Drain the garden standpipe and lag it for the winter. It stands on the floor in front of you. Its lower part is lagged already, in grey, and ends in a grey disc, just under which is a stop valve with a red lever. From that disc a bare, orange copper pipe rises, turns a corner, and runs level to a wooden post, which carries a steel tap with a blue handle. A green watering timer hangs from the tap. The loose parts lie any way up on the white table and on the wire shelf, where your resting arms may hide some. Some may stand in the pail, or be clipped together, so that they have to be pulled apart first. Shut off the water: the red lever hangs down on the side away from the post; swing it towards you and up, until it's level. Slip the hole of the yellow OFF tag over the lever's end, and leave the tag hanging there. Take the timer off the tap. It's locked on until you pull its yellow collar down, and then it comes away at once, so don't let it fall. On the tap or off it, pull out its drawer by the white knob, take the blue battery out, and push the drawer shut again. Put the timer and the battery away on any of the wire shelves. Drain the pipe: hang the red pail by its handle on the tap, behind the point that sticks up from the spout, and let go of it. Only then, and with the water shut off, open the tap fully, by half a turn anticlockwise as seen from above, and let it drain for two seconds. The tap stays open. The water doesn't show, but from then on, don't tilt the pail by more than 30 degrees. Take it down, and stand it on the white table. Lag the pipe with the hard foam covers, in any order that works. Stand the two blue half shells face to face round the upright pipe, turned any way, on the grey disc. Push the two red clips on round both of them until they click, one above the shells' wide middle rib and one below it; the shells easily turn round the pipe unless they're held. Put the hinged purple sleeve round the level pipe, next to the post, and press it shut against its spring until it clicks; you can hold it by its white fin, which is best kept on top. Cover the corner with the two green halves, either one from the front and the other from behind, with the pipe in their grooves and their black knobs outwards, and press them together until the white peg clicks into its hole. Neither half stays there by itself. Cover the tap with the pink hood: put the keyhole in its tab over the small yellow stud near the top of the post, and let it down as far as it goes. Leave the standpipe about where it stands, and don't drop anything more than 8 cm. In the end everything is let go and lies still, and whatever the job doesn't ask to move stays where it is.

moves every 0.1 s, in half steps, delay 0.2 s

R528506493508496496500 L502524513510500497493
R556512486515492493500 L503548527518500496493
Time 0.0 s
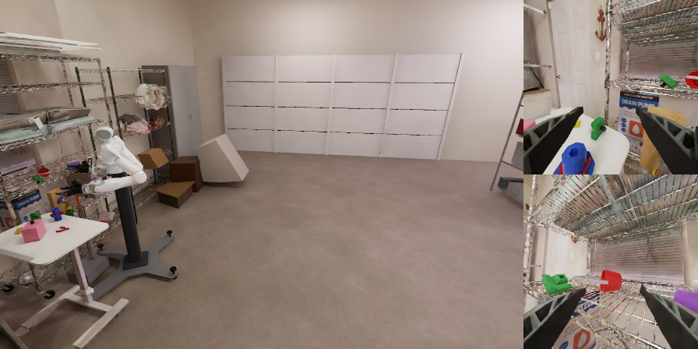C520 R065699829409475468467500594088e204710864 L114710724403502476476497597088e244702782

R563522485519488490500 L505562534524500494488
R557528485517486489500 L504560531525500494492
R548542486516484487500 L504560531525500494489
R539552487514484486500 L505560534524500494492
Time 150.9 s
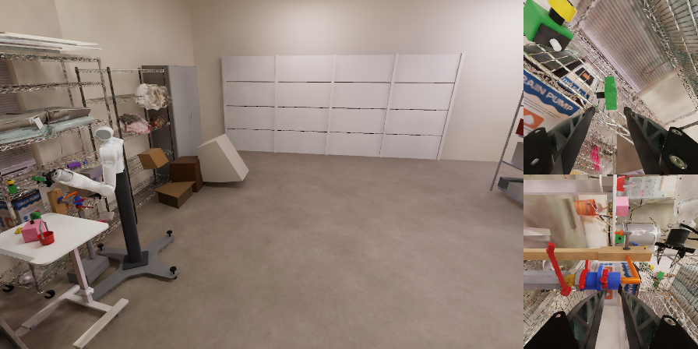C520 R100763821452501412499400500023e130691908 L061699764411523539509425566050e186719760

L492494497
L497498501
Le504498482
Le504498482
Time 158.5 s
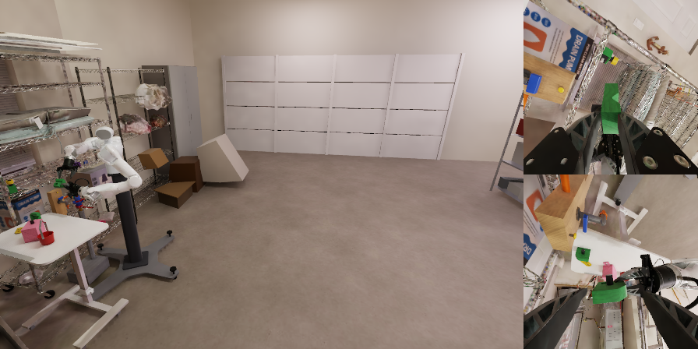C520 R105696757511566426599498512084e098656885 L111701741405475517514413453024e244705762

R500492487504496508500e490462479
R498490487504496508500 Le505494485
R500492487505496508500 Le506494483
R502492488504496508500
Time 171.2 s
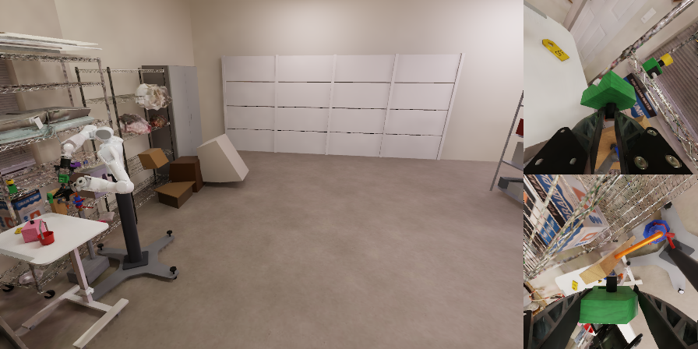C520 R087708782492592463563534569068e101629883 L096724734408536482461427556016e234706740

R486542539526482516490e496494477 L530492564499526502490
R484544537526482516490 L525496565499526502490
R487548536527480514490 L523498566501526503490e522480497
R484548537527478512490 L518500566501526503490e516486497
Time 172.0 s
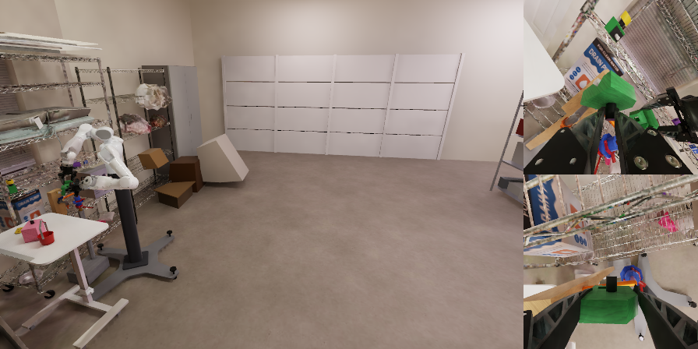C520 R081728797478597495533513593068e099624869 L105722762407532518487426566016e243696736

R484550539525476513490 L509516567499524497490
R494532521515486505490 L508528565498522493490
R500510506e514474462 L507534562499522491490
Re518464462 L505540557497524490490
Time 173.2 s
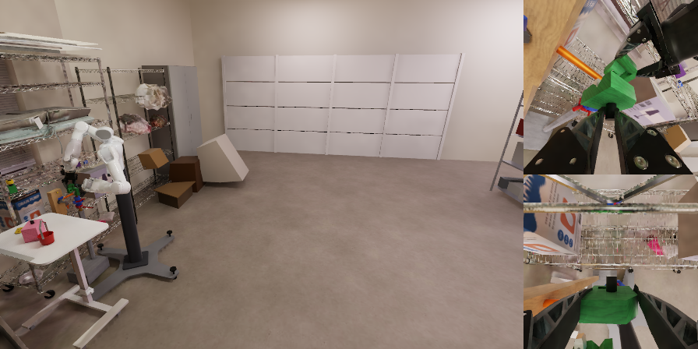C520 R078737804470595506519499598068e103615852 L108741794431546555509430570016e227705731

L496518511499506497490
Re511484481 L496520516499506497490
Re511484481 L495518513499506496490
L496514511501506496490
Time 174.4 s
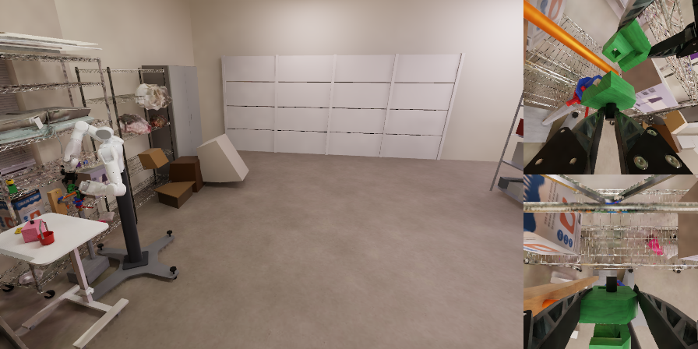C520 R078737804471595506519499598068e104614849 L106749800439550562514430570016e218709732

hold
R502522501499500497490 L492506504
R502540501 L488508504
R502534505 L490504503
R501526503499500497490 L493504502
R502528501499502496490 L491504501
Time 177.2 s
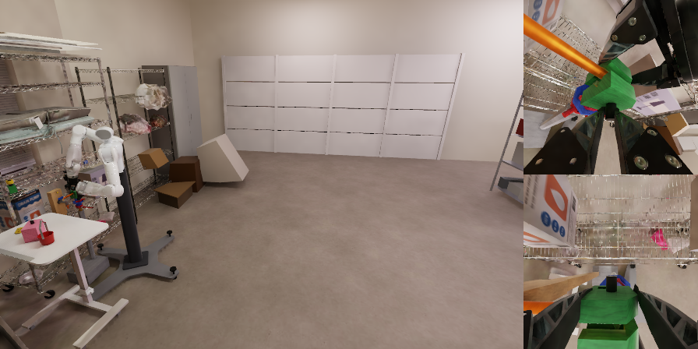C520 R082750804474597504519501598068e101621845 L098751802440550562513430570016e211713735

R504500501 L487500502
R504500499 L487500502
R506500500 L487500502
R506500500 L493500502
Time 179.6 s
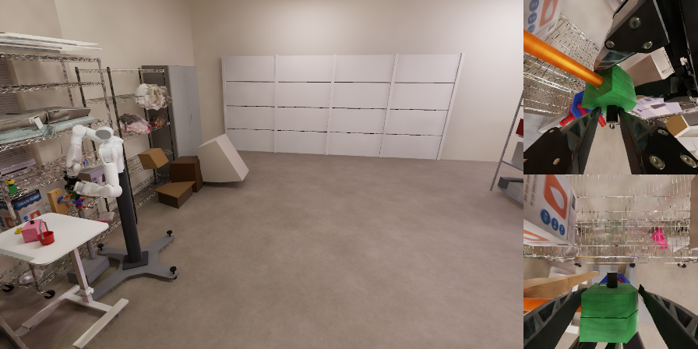C520 R083750804475597504519501598083e101621845 L094751802439550562513430570031e208714736

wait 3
R502484501 L504496495
R506470500 L508494490
R513448498496500501500 L516488478
R519436501496502499500 L525482473
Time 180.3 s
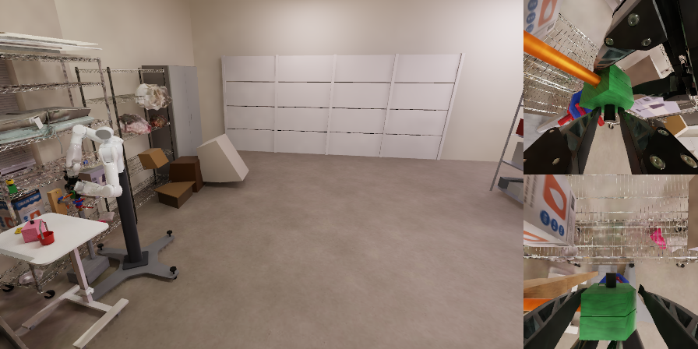C520 R083747804475597505520500598083e102618846 L095750802439550562513429570031e209713736

R515446501 L519486477
R505456515488514498500 L522484476
R500454534479526494500 L528478470
R497452544477530494500 L518486479e515480471
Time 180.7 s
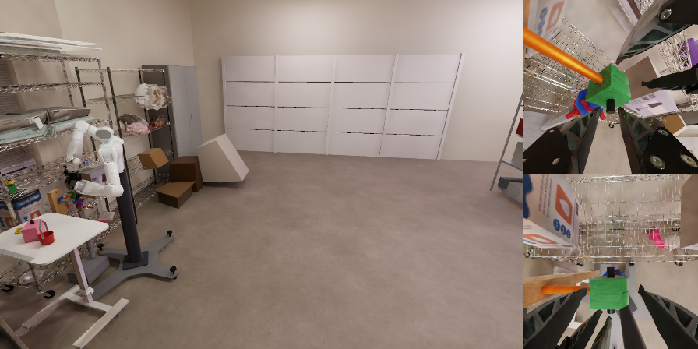C520 R085736805476597502525504597083e106611855 L099747797439550562513429570031e213711732

R499456542479530494500 L507496494e501488481
R500458540479530494500
R498458540477530494500
R498458540476530496500
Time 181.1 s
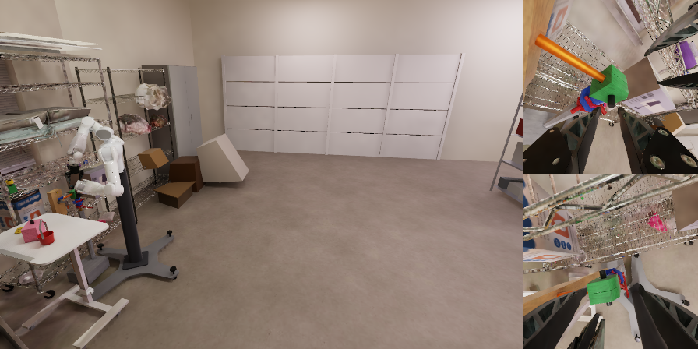C520 R085728813480598492544516589083e109608873 L102745795439550562513429570031e216708729

R499458538478530496500
R499460538478530496460
R497462537476530496460
R497466537476530496460
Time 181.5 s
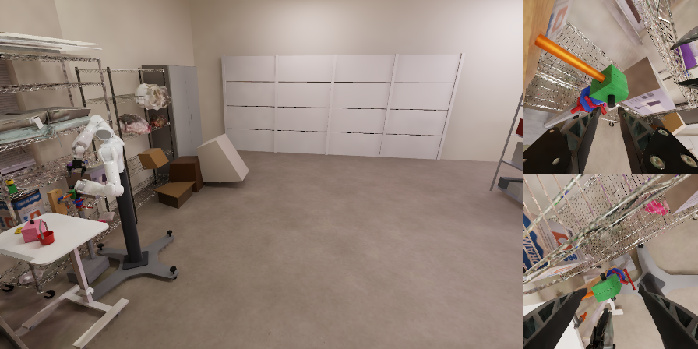C520 R083718822480596479565529570070e120610896 L102745795439550562513430570031e216708729

R495466537478530496474
R491470537479530494486
R487472536479530494500 Le495494490
R483478536479530494500 Le495494490
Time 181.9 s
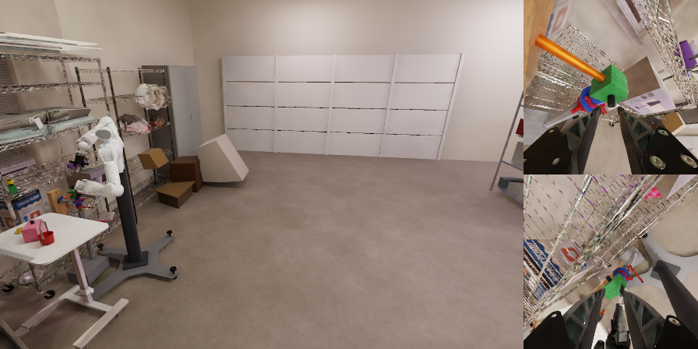C520 R082711830477592468579536549025e132616912 L102745795439550562513430570031e216708729

R482482538479530494500
R477480540481532495500
R474476542482534498500e549480507
R472470543482534498500e549470499
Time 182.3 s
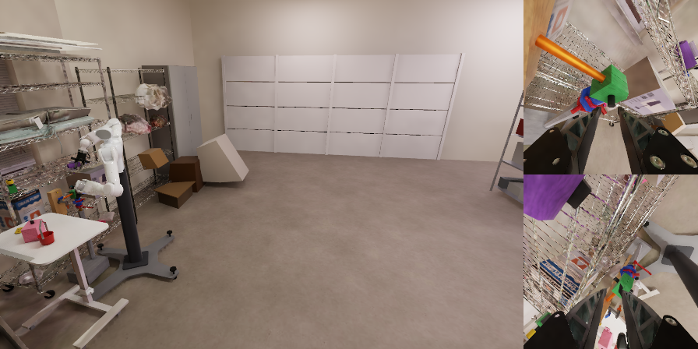C520 R079707838474588460590538524025e143619919 L102745795439550562513430570031e215708728

R473468545482534498500
R470464547483534500500
R472462547483532500500
R472462547480532501500
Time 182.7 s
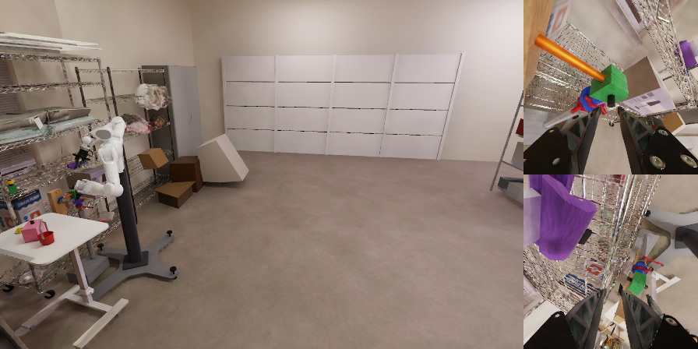C520 R073700847465583456593537495025e153615920 L102745795439550562513430570031e215707728

R472462547480534501500e542478490
R473468550481534499500e536478488
R473472550483532500500
R483484530491518501500
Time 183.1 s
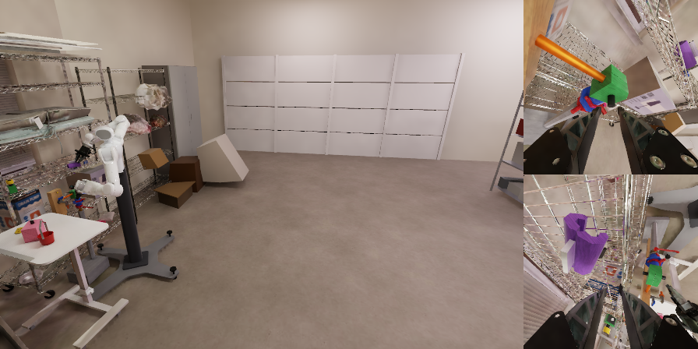C520 R068693857454576454589534468025e161612919 L102745795439550562513430570031e215707727

R484488526491516501500
R483488530487520500500
R484488532489520500500
R491492520494510500500
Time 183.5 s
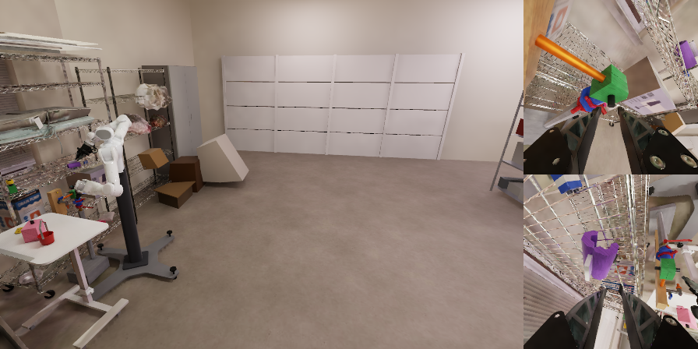C520 R064690863448573455583530452025e165611919 L102745795439550562513430570031e215707727

R492494516494508500500e504492495
R490494516493510502500e504492495
R491498518496510501500
R493498514496510501500
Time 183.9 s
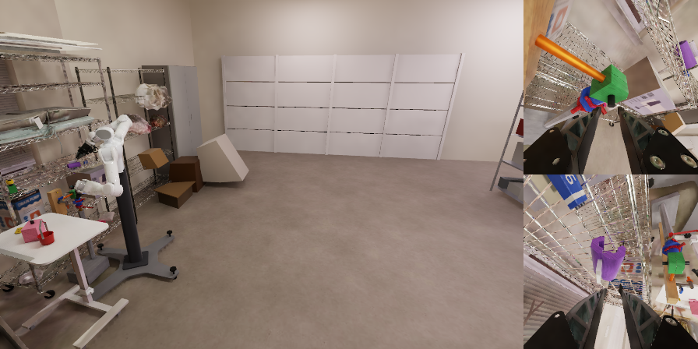C520 R062689867444570456578527444025e167611919 L102745795439550562513430570031e215707727

R493496514496510501500
R493496512494508500500
R493496514494508500500
R495496509
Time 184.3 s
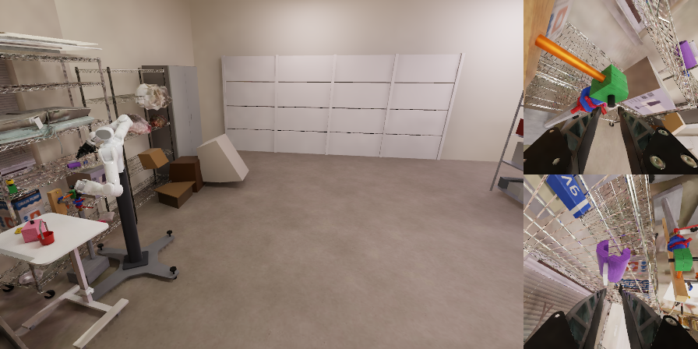C520 R061688870442569457575525438025e168611918 L102745795439550562513430570031e215707727

hold
hold
hold
hold
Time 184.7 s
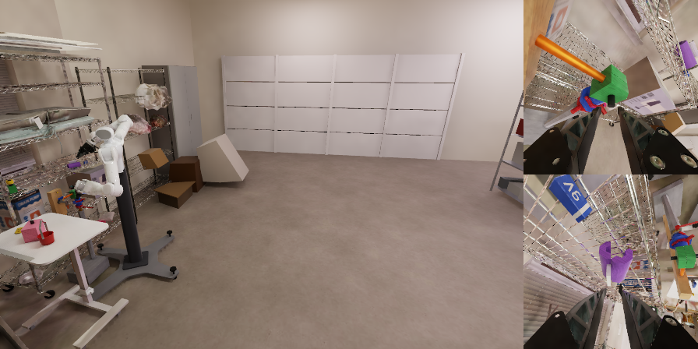C520 R061688871441568457574524436025e167612919 L102745795439550562513430570031e215707727

hold
R481520493
R465538485502500501500
R468540482
R473530486
R477526487e463510501
R481524489e468508501
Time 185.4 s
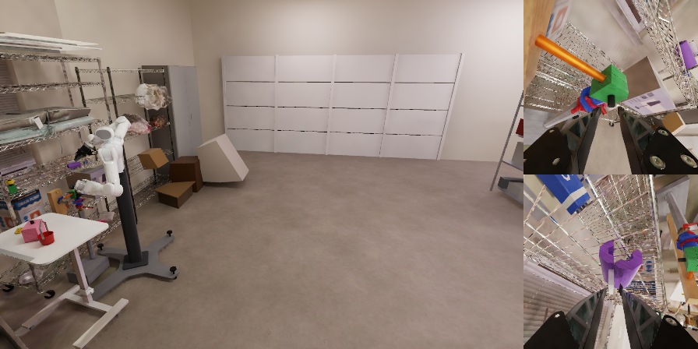C520 R054695868440568457573525436025e160616921 L102745795439550562513430570031e215707727

R490514492
R497504497
R498500499502502501476
R500502500502502501476
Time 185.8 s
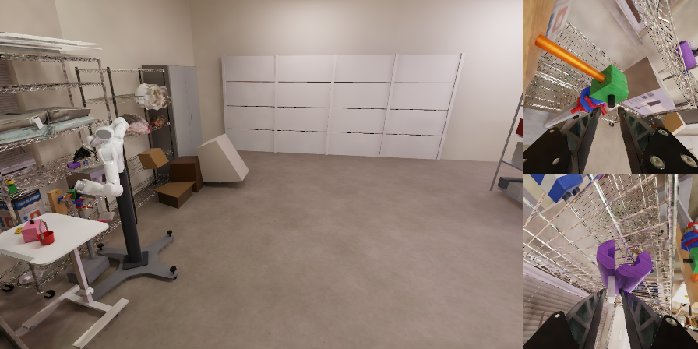C520 R052697866440568457573524436025e155617922 L102745795439550562513430570031e215707727

R503504497500498500489
R503502497500498500493
R502502501500500500493
R500502500500500500493
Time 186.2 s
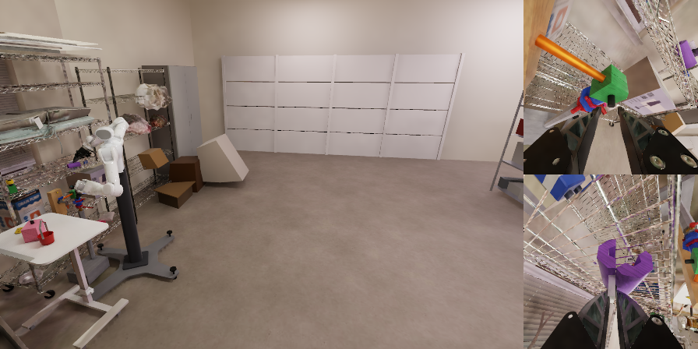C520 R051697866440568458573525436008e156617921 L102745795439550562513430570031e215707727

R509482505
R516460510
R515446512
R516448510e534460476
R509468505e520470482
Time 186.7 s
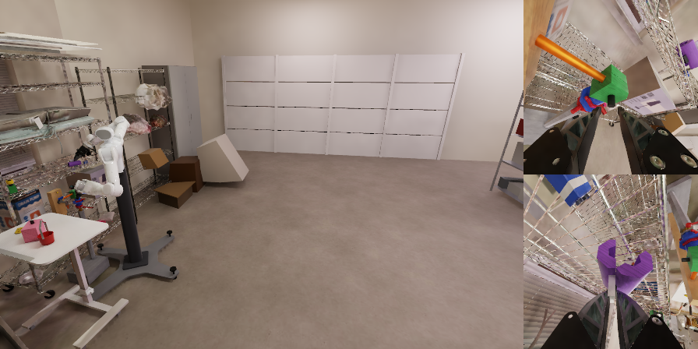C520 R054691868440568458573525436008e159613920 L102745795439550562513430570031e215707727

R502488501
R501498496
hold
hold
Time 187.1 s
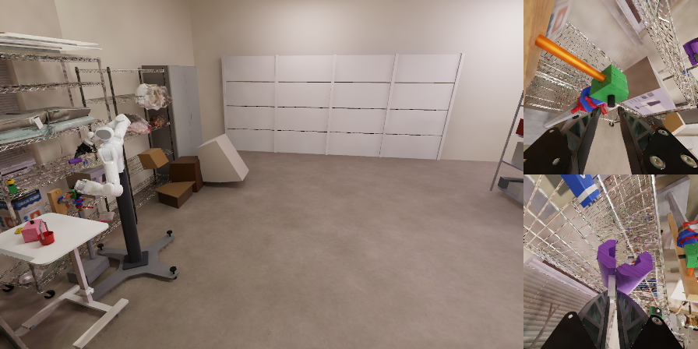C520 R055687869440568458573525436008e163610918 L102745795439550562513430570031e216706726

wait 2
R516494474496494499493 L510494474495504502500
R531492450495488496493 L519490447488508504500
R537492439495484496493 L522488434483508505500
R539494440497484497493 L523486436485508505500
R539496440496484499493e500482487 L523486436485508505500
R539496440494484498493e498480487 L523488436483508505500
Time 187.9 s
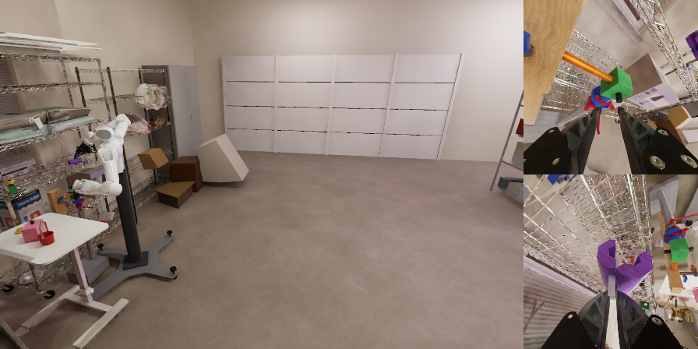C520 R061686859445568451579522442008e163609917 L105743785441553561519436574031e218700720

R540500442497482497493 L523488438483508505500
R539500440496482499493 L521488435484508503500
R538504437494482498493 L520488435484508503500
R538508437494482498493 L520486435482508502500
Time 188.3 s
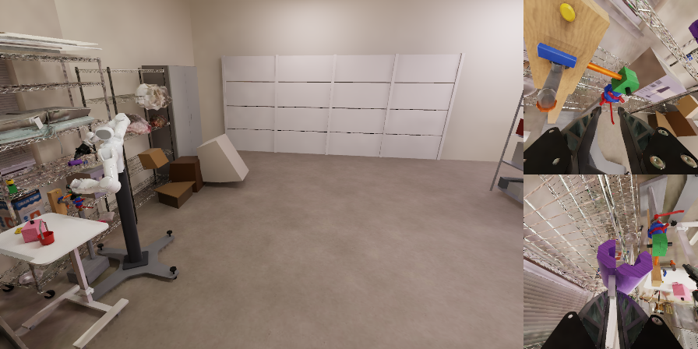C520 R070685846454567442586519453008e162607916 L111740770443559558526446580031e222687710

R535512438494482498493e472496496 L520488435482510502500
R533516438496482499493e464496493 L517486436482510502500
R528526440497484497493 L517490432482510502508
R526530439495484496493 L517490432482512502508
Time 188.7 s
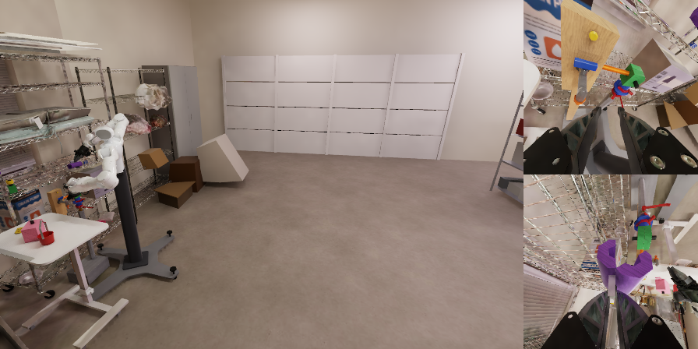C520 R077687834461565435591516462008e159608916 L114737759446564555532455584031e224676704

R521536444497488497493 L513492428481512499512
R514538443498490499493e436528500 L511490429481512499508
R511540442499490502493e433532497 L509490429482512498500
R506540443499490504493 L511492429480512497500e498468495
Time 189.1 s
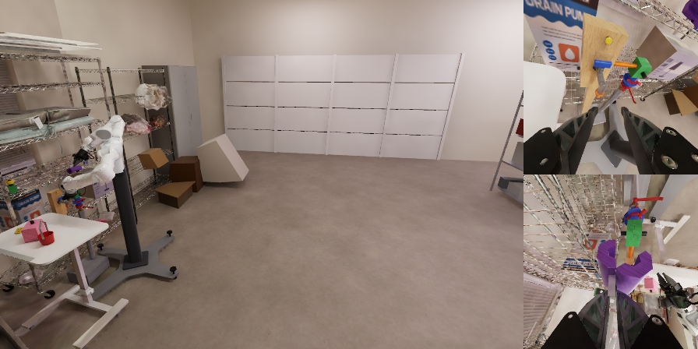C520 R081695821470564429595514472008e146614918 L118734743450570551541468585045e222660699

R504538442500492506493 L507492428480514497500
R499536444501496509493 L505490429484514498500
R500536442502496511493e432536477 L502490424482514498500e489482496
R500536441502496511493e426514458 L501490426482512496500
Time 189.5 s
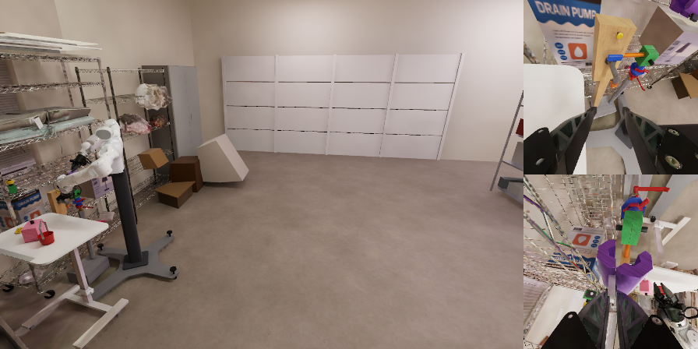C520 R082703809471563428596519477008e132622916 L120732729457578546550478584046e220651697

R500538441504496512493 L501490428482514496500
R500538442504498512493 L501490428482516496500
R502540443506500513493 L497490427481516495500e455438494
R503544446506500513493 L497490427481514493500e452438497
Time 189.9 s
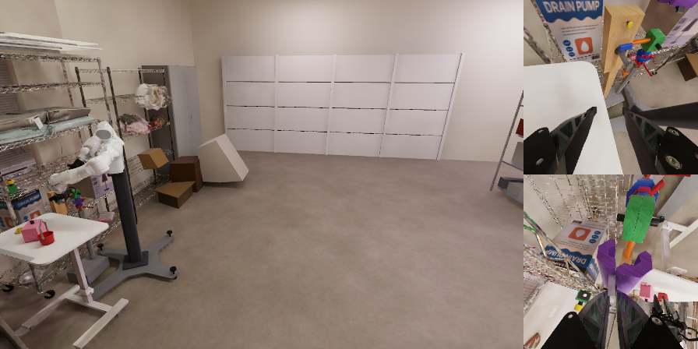C520 R082710798467562429594527480008e119626908 L120730717464583541558485580046e217646696

R505546446506498513493 L501492426484514492500
R501548449508500514493 L500492425483516494500
R504552455511500517493 L497490427481516493500
R504556459515498518493 L496490428481516493500
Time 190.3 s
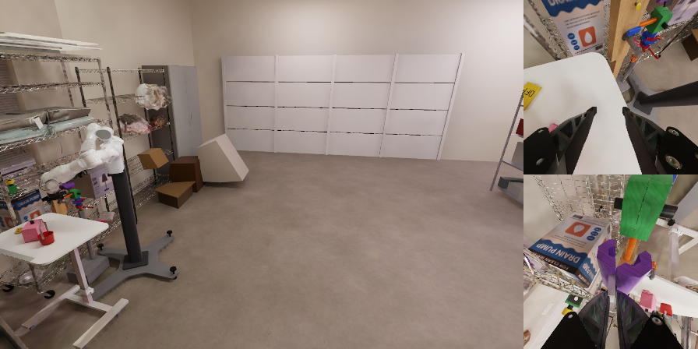C520 R083720785460561432590538481008e104628889 L120728701473590534568493573046e206634696

R502534477509498510493 L494490428483516494500
R498508495e494514493 L495490426483516494500
R493500502 L495490426484516492500
R496500501 L494490428484516492500
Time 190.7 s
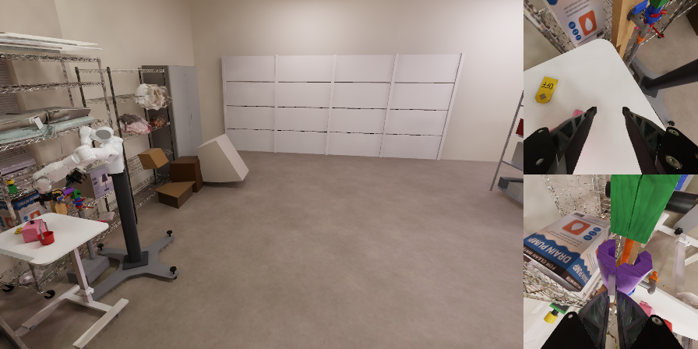C520 R084727780456562435587546485008e098632877 L119726687481595525577498564046e197628697

R496498501 L493488427482516491500
R496500501 L494488428484516492500
L494488428484518492500
L494488428484516492500
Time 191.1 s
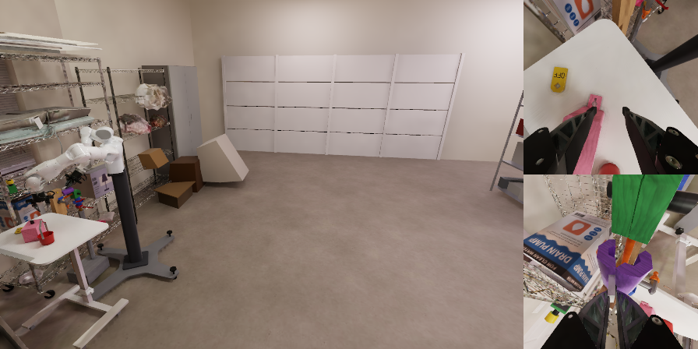C520 R084727780456562435587546485008e098632877 L118723673489598516584500554046e187626698

L494492457489508496500
L497494461491508497500
L497494456489510494500
L496492454489508494500
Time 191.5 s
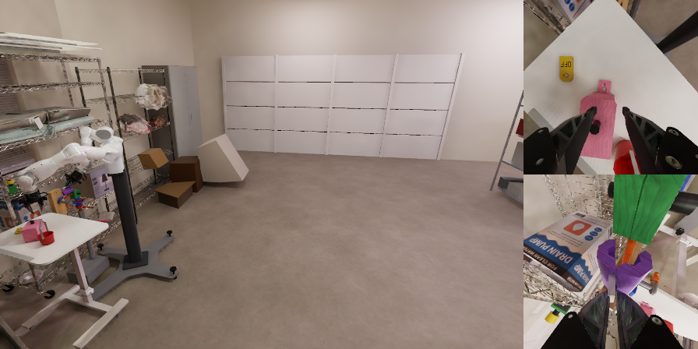C520 R084727780456562436587546485008e098632877 L117722662494599509589501545046e180626700

L497496473494506498500
L499496478494504498500
L499496478494506498500
L497496478494506498500
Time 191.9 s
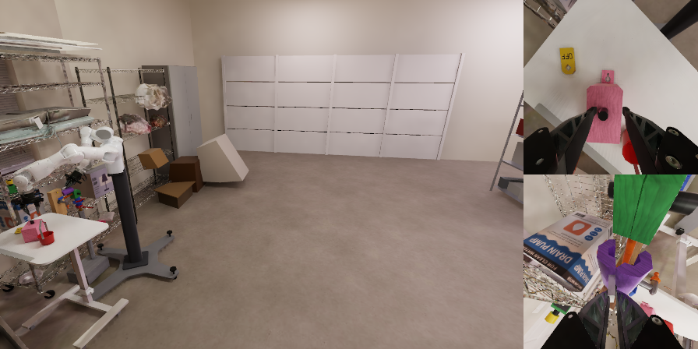C520 R084727780456562436587546485008e098632877 L117721656497600504591501541046e176628701

L499498480495504496500
L500496483
L500496483496502499500
L500498483496504499500
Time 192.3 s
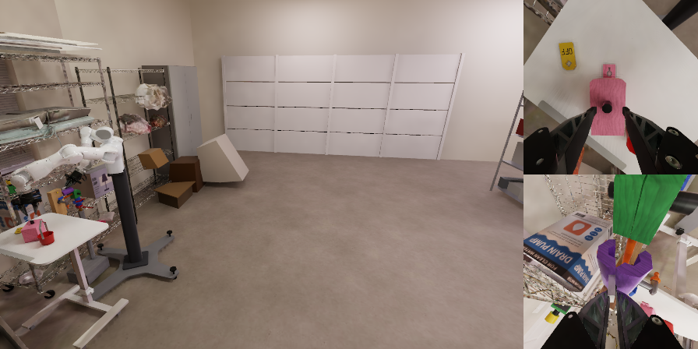C520 R084727780456562436587546485008e098632877 L116720653499600501593500538046e173629701

L498498487496504499500
L499498491
L499500496
hold
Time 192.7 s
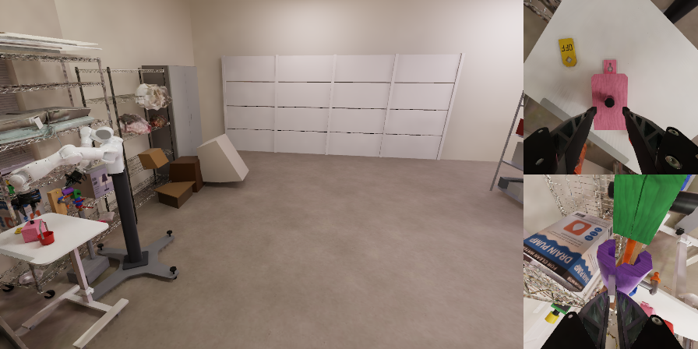C520 R084727780456562436587546485008e098632877 L116720650500600499593501536046e172630702

hold
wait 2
R497522501
R497546503500502500493
R499554504
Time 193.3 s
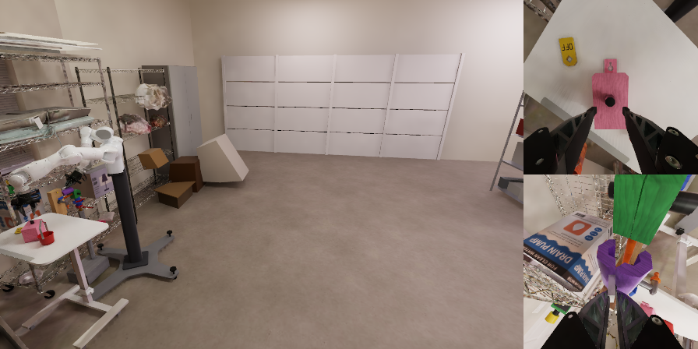C520 R083728780455562435587547485008e097634876 L116720650500600499593501536046e171630702

R497550501
R497538501
R499528502
R503514499
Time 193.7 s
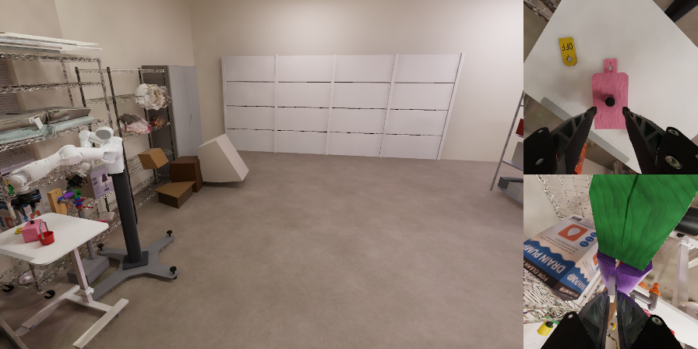C520 R083737780455562436587546484008e095639873 L116720650500600499593501536046e171630702

R503506499
R502502501500502500517
R500502500500502500517
R503502499501500498513
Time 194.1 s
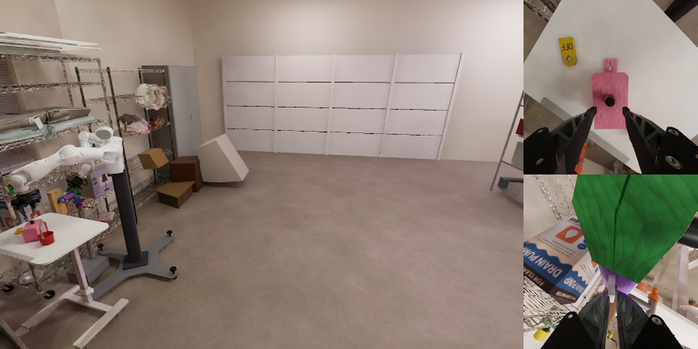C520 R082740780454562436587547483011e095641872 L116720650500600499593501536046e171630702

hold
hold
hold
hold
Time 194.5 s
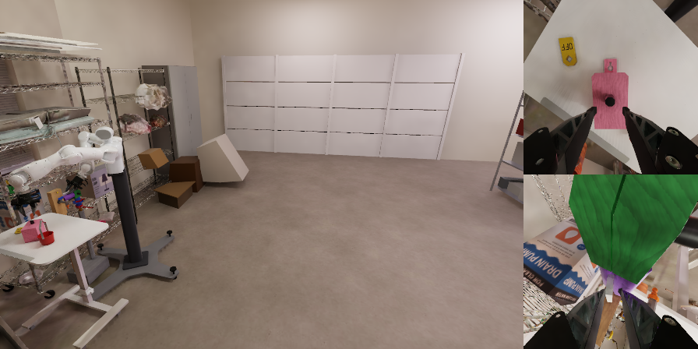C520 R083740780455562436587546483024e095641872 L116720649500600499593501536046e171630702

R504494506500500500528
R509488512501500498528
R506498507505502485537
R501508496508502471523
R491504488507504470526
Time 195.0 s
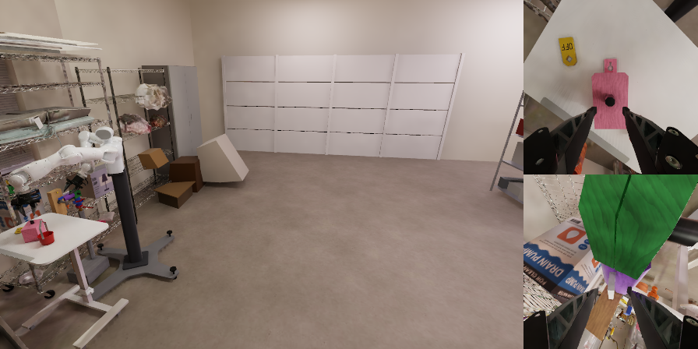C520 R084739782456564437588544484055e095640873 L116720649500600499593501536046e171630702

R486504491507504470516
R489506490507504469509e502498507
R486504491507506470500e501502504
R489506490507504470500
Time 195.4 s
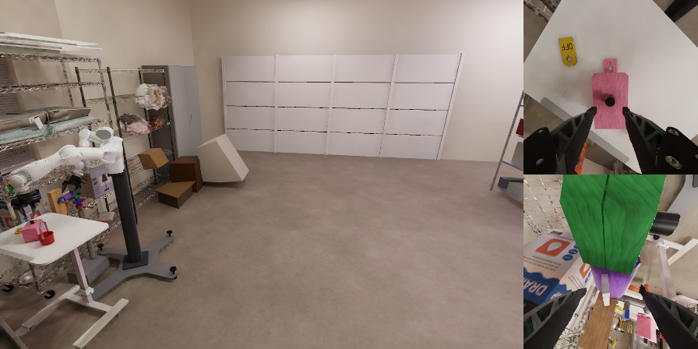C520 R083741780474578443596521484087e096637874 L116720649500600499593501536046e171630702

R490508492507504469500
R490516492506504479500
R492524497502502490500
R500524500500500494500
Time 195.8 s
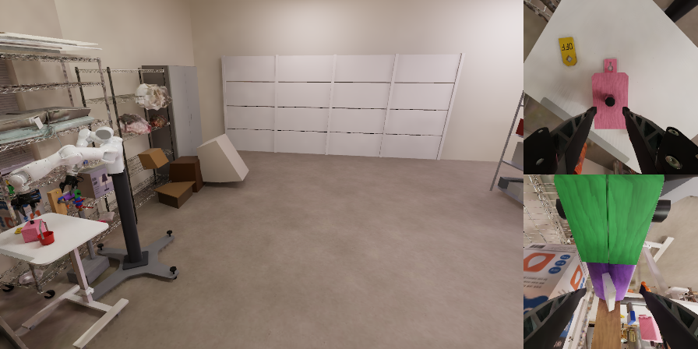C520 R081743778488584447598502481087e095637873 L116720649500600499593501536046e171630702

R500520500
R500518500
R502518501
R500516500
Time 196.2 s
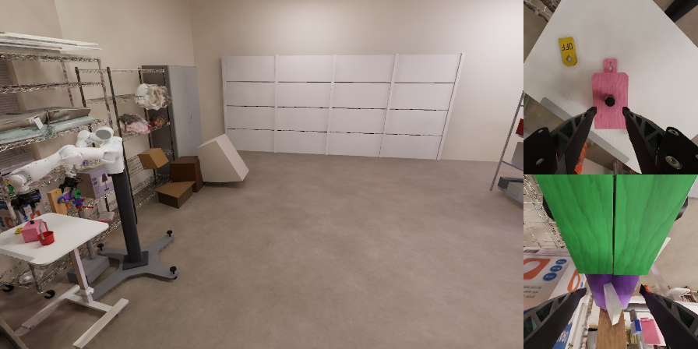C520 R081747778491585448598499481087e095639871 L116720649500600499593501536046e171630702

R502516501
R499514502
R501508503
hold
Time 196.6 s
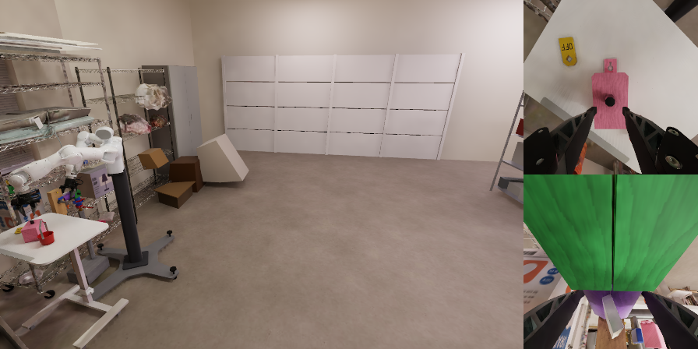C520 R081750778491585448598499481087e094641870 L116720649500600499593501536046e171630702

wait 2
R504504501499500491491
R506506502497500484491
R497504503499502491495
R495502502
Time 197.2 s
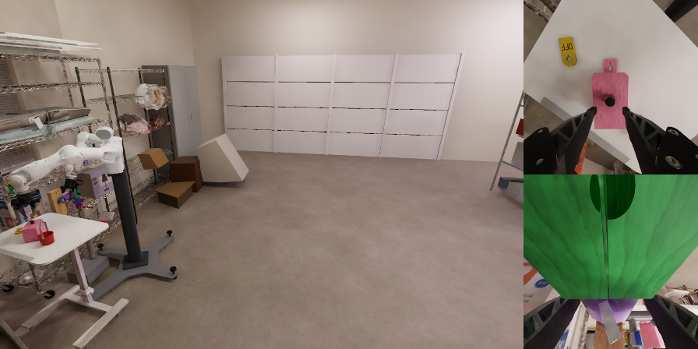C520 R083751778496585447598493482079e094642870 L116720649500600499593501536046e171630702

R500500500500500500487
R500500500500500500487
R500500500500500500493
hold
